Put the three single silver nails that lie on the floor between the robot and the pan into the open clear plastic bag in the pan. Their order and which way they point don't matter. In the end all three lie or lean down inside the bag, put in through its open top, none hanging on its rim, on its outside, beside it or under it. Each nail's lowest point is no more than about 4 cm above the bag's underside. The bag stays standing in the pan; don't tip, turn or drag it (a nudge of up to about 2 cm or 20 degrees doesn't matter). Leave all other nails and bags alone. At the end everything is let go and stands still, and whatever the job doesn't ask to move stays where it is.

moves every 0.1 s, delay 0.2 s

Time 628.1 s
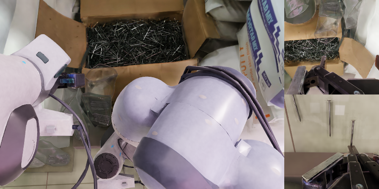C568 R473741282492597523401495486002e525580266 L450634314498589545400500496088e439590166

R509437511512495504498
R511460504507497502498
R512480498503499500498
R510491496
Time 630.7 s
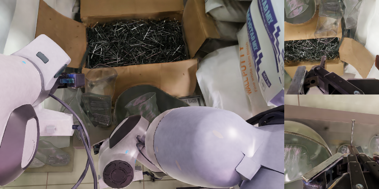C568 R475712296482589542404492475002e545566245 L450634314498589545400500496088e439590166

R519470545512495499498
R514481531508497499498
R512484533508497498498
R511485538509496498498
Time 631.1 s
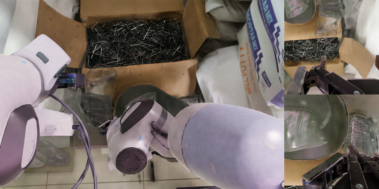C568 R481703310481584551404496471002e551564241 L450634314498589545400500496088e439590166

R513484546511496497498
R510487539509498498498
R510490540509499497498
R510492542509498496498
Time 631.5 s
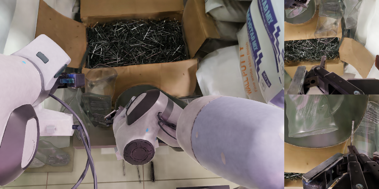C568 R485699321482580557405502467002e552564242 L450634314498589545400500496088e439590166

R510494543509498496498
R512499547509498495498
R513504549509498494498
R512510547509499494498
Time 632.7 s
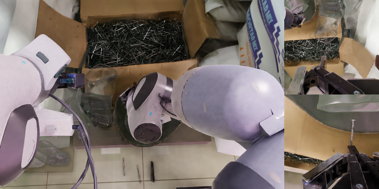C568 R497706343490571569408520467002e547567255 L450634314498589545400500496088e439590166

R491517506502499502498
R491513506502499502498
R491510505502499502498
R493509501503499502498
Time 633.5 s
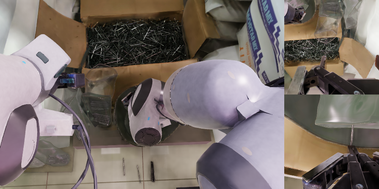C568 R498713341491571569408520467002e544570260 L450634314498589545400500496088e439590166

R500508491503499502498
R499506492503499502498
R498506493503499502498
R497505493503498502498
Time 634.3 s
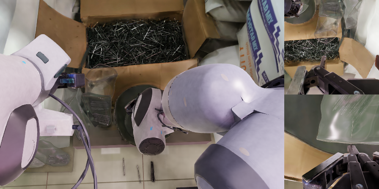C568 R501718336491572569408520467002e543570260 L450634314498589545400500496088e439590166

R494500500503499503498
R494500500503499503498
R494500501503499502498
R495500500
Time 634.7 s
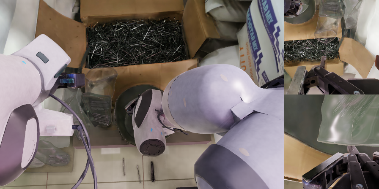C568 R501718336490571570408520467002e543570260 L450634314498589545400500496088e439590166

R496501500
R498501500
R501502501
R502501501
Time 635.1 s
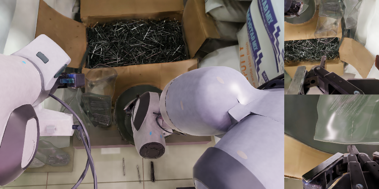C568 R499717335489570571408519466002e542570260 L450634314498589545400500496088e439590166

R502501502
R502500502
hold
hold
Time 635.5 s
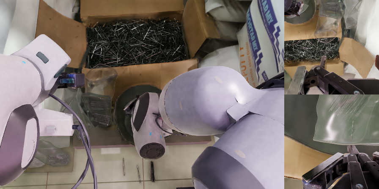C568 R500718336489570571408519467002e542570260 L450634314498589545400500496088e439590166

hold
hold
hold
R499500500500499500514
R499500500500499500509
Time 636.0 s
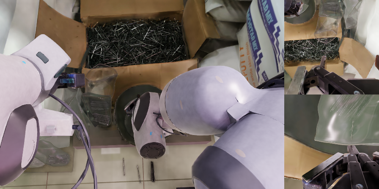C568 R500718336489570571408519467002e542570260 L450634314498589545400500496088e439590166

R499500500500500500509
hold
R499499500
hold
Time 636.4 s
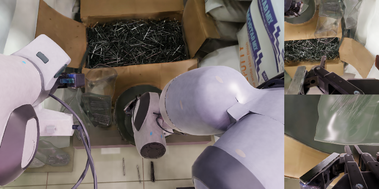C568 R500718336489570571408520466011e542570260 L450634314498589545400500496088e439590166

R498490499499500501500
R497480498
R494468483496502503500
R493457468494503505500
R492457457493503505500
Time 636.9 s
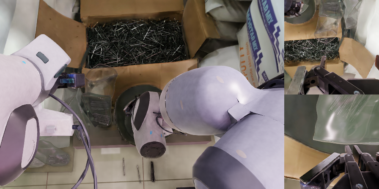C568 R498716334488572568407516467011e544568256 L450634314498589545400500496088e439590166

R493462449494502505500
R495470446495502504500
R499479457497502503500
R497485458497502502500
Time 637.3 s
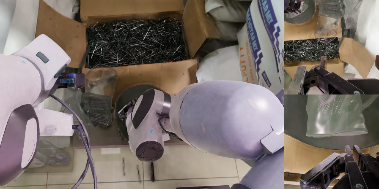C568 R494708323486577563406508468011e549565248 L450634314498589545400500496088e439590166

R493489457496503502500
R489490453495503502500
R491490463497501501500
R491493463497501501523
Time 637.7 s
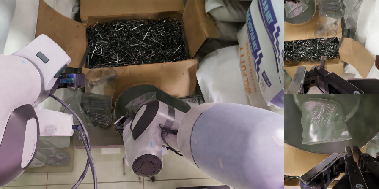C568 R490706310485580558404503471011e553564239 L450634314498589545400500496088e439590166

R490495461497502501523
R487498456495503502522
R490497465497502501510
R493503466496502501500
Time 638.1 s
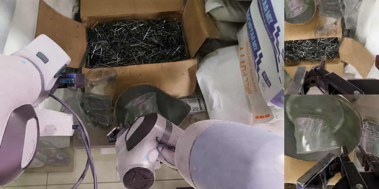C568 R486706300486583554404500474034e553563236 L450634314498589545400500496088e439590166

R495508466494503500500
R495514461493504500500
R496512468494503500500
R499522470492503499500
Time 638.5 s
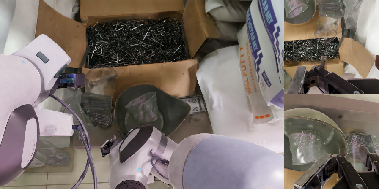C568 R483709290486586550403497477034e552563234 L450634314498589545400500496088e439590166

R501532473489505499500
R502541471486506498500
R500535476488505498500
R497539482488505498500
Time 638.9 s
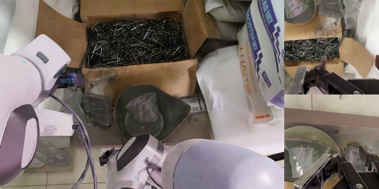C568 R483715282488589543402496480034e549564237 L450634314498589545400500496088e439590166

R495542487488505498500
R496548489487505498500
R496540492488504498500
R498543495488504498500
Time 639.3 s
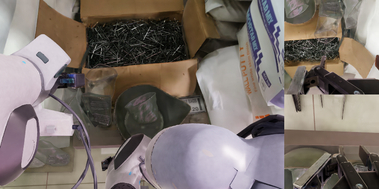C568 R484726277492593535401497486034e540567247 L450634314498589545400500496088e439590166

R498545498488504498500
R499547499489504498500
R499541499490503498500
R498538498491502499500
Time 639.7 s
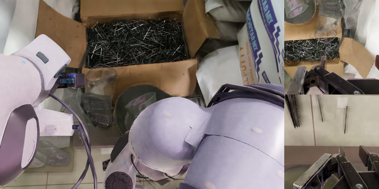C568 R485737276496597526401499490034e531574260 L450634314498589545400500496088e439590166

R497533498493502500500
R497528498495502500500
R498523498495502500500
R498519499496501500500e496518523
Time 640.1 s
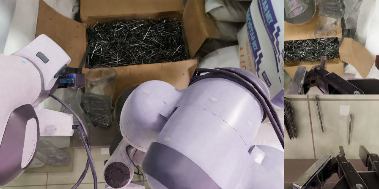C568 R485748276499598519400500492034e524581269 L450634314498589545400500496088e439590166

R498515500497501500500e500515521
R499513500
R498511500
R498511499
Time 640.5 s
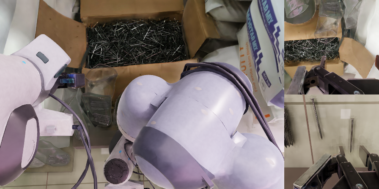C568 R485753276500599516400501493034e522586274 L450634314498589545400500496088e439590166

R497511498
R497509498
R497506498e505507513
R497503499e506505511
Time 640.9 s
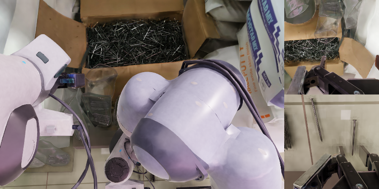C568 R485756276500599516400501493034e522589278 L450634314498589545400500496088e439590166

R498501499
hold
hold
hold
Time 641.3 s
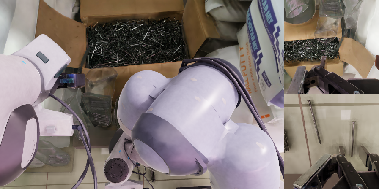C568 R485756276500599516400501493034e522589279 L450634314498589545400500496088e439590166

hold
hold
hold
hold
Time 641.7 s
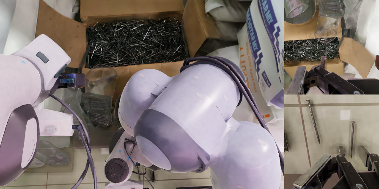C568 R484756276499599516400500493034e523590280 L450634314498589545400500496088e439590166

hold
R500499500
R500497500
R500497500500500500466
R500497500500500500466
R501497500500500500467
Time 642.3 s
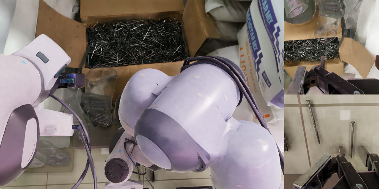C568 R484756276499599516400500493033e523590280 L450634314498589545400500496088e439590166

R503498500500500499481
R503498500
R503498500
R503498500
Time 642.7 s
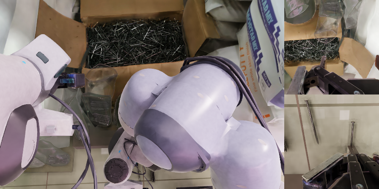C568 R484756276499599516400500493002e523590280 L450634314498589545400500496088e439590166

R503498500
R503498500
R503498500
R503498500
R503498500
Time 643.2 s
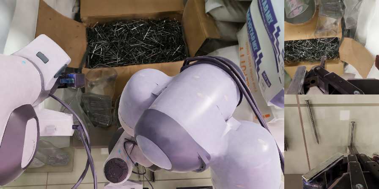C568 R484756275499599516400500493002e523590280 L450634314498589545400500496088e439590166

R503498500
R502498500
R500498500e506499503
R499498501e506500504
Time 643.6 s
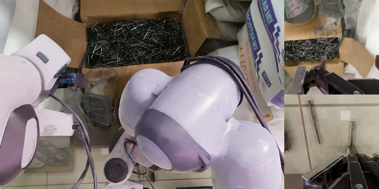C568 R485756275500599516400501493002e523590280 L450634314498589545400500496088e439590166

R498496501
R497495501
R497491501
R497487500
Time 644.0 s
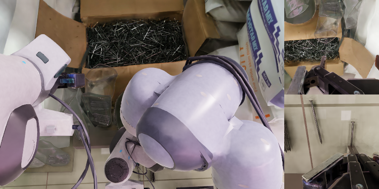C568 R485756276500599515400501493002e524589280 L450634314498589545400500496088e439590166

R495480500501499502498
R495474500502499503498
R492463501503498505498
R490453502505498506498
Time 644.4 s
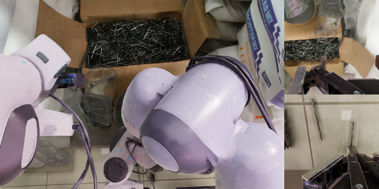C568 R485751276499599517400501493002e527585276 L450634314498589545400500496088e439590166

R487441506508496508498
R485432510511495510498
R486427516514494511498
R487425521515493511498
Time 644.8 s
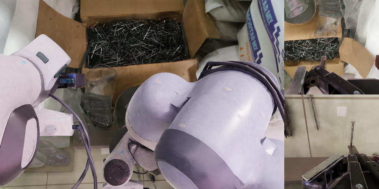C568 R481739277493597522401495490002e532577266 L450634314498589545400500496088e439590166

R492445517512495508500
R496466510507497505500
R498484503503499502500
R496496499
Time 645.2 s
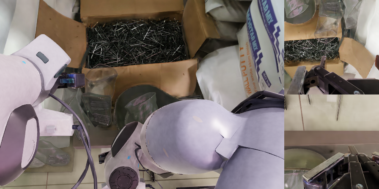C568 R479722283484593534402489484000e541568251 L450634314498589545400500496088e439590166

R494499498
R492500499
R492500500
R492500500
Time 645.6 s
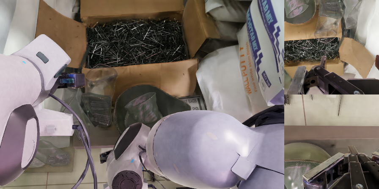C568 R480721283484592535402489484000e543566247 L450634314498589545400500496088e439590166

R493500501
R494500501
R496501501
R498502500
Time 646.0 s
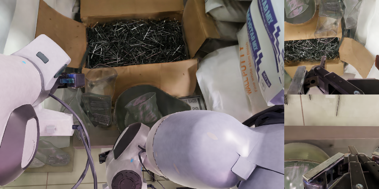C568 R478720283483592534402488483000e543566247 L450634314498589545400500496088e439590166

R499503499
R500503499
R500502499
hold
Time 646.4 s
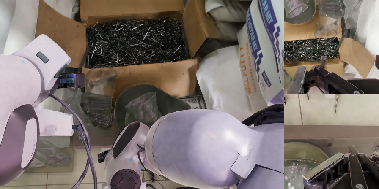C568 R478720283483592534402488483000e543566248 L450634314498589545400500496088e439590166

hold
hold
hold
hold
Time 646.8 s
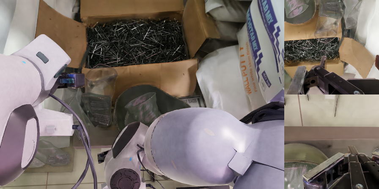C568 R478721282483593533402488483000e542567249 L450634314498589545400500496088e439590166

R502515499497501498528
R503530496493503496528
R503535496492504495528
R504545495491505494516
R504550495490506493500
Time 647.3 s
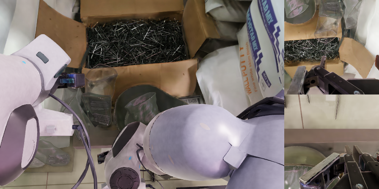C568 R479726281486595529402490486026e539569255 L450634314498589545400500496088e439590166

R504547495491506493500
R503548496492505493500
R503546496493504494500
R502542497494504494500
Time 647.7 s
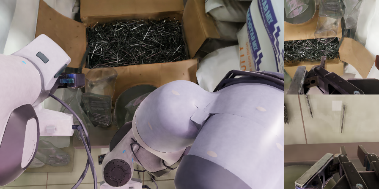C568 R479739279493598521400495492028e533577267 L450634314498589545400500496088e439590166

R502534498496503495500
R502528499498502496500
R502523500
R503519501
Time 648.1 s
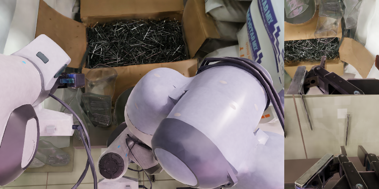C568 R479748278497599515400498496028e528583276 L450634314498589545400500496088e439590166

R503516501
R503515501502499499500
R502511502
R502511502
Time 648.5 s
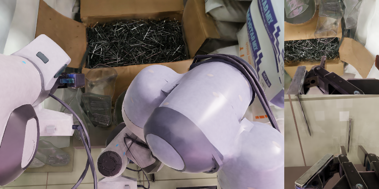C568 R480752278499599513400500496028e526588280 L450634314498589545400500496088e439590166

R502511502
R503512502503500499500
R503510501
R502508501
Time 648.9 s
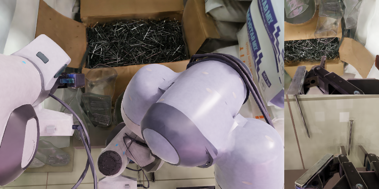C568 R480754278499599513400500496028e525590282 L450634314498589545400500496088e439590166

R502505502503500500500
R503504502503500500500
R503503503503500500500
R504502502503500500500
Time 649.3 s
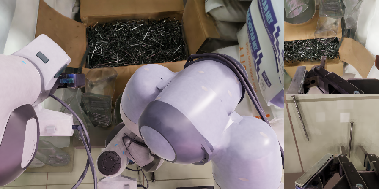C568 R479756278499599513400500496028e524591283 L450634314498589545400500496088e439590166

R503502501
hold
hold
hold
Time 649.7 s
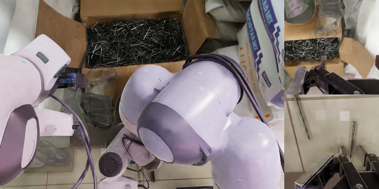C568 R480756278499599515400500496028e524591282 L450634314498589545400500496088e439590166

hold
hold
R501500500501500499472
R501500500501500499472
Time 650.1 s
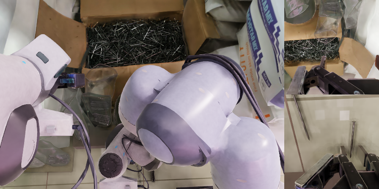C568 R480756278499599515400500496028e523591282 L450634314498589545400500496088e439590166

R501500500501500499472
R502500499500500499486
R503500500
R503500500
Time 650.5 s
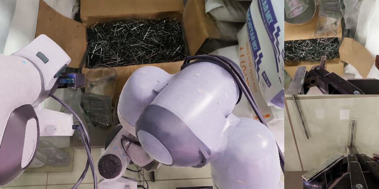C568 R480756278499599516400500495002e523591282 L450634314498589545400500496088e439590166

R503500500
R503500500
R503500500
R503500500
R503500499
R503500499
R503500499
R503500499
R503500499
R503500499
R503500499
R503500499
R503500499
R503496499
R503493499
R502489499
R502484499
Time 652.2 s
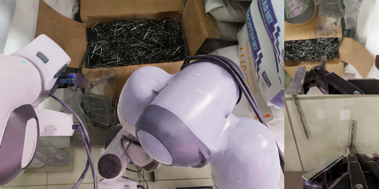C568 R480756278500599515400501496002e523591281 L450634314498589545400500496088e439590166

R502477499501499501498
R500469499502498502498
R497456500505497504498
R495445500507496505498
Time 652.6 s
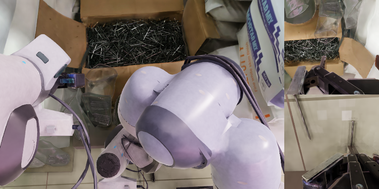C568 R480754278501599515400502496002e525587279 L450634314498589545400500496088e439590166

R493431501511494507498
R493421502514492508498
R496415508517491509498
R499413513519490509498
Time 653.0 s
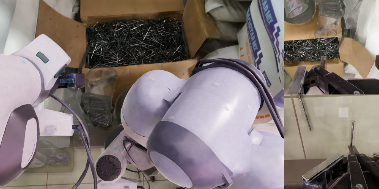C568 R477739279495597522400496492002e531578267 L450634314498589545400500496088e439590166

R503434511515493506498
R504456506511495504498
R504476501506497502498
R501488497503498501498
